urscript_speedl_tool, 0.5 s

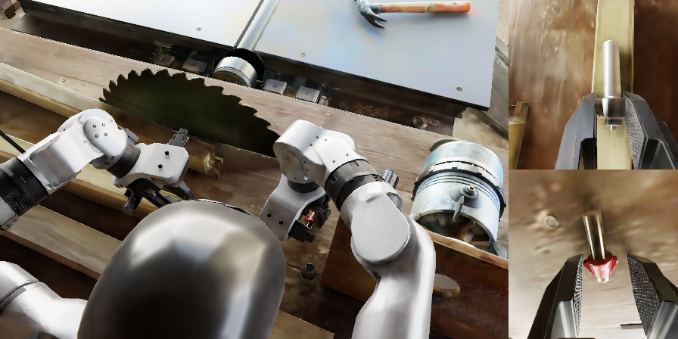R 87 658 396, 15 99 0, -77 12 62, 31. L -95 603 384, 64 76 -13, -32 11 -94, 17. Camera 672, 0 80 60, 100 0 0

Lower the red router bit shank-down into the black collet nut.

speedl(in_tool([0.000, 0.000, -0.017, 0.00, 0.00, -0.01]), a=5) # right
rq_move(255) # right
speedl(in_tool([0.012, -0.004, -0.032, 0.00, 0.01, 0.00]), a=5) # left
rq_move(141) # left
